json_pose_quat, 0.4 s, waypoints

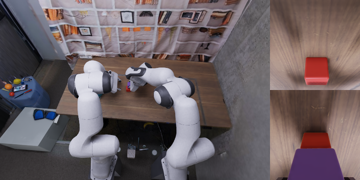R 593 116 91, -3 50 -86, -100 -8 -1, 41. L 585 205 83, 6 -78 -63, 100 8 0, 78. Camera -170 44 1137, 56 2 -83, 6 -100 2
{"right": {"position": [0.593, 0.116, 0.091], "rotation": [0.180, -0.709, 0.655, 0.190], "gripper": 0.041}, "left": {"position": [0.585, 0.205, 0.083], "rotation": [0.317, 0.612, 0.662, -0.294], "gripper": 0.078}}

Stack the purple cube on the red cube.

{"right": {"position": [0.596, 0.120, 0.090], "rotation": [0.177, -0.709, 0.656, 0.190], "gripper": 0.030}, "left": {"position": [0.587, 0.204, 0.081], "rotation": [0.319, 0.607, 0.664, -0.297]}}
